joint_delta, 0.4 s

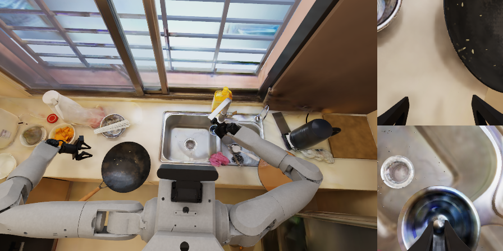R joints -56 -61 86 104 -60 -42 6, 536 -192 47, 28 37 -89, 79 -61 0, 12. L joints 8 101 -54 -83 60 -8 67, 330 621 121, 6 -65 -76, -82 -47 33, 68. Camera 76 2 1281, 37 0 -93, 4 -100 1

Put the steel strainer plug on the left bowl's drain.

R457570571450632538638488 L522458571488400563477501
